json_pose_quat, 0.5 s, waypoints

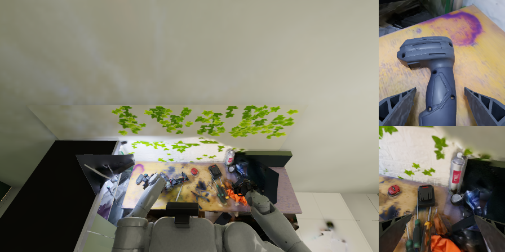R 349 -317 247, 79 17 -59, 22 -98 1, 78. L 441 332 26, 35 53 -77, 85 -52 3, 60. Camera -103 -43 1277, 67 4 -74, 3 -100 -3
{"right": {"position": [0.349, -0.317, 0.247], "rotation": [0.045, -0.887, -0.103, -0.449], "gripper": 0.078}, "left": {"position": [0.441, 0.332, 0.026], "rotation": [0.155, -0.818, -0.465, -0.302], "gripper": 0.060}}

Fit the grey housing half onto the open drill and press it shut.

{"left": {"position": [0.441, 0.330, 0.011], "rotation": [0.172, -0.813, -0.471, -0.296], "gripper": 0.020}}
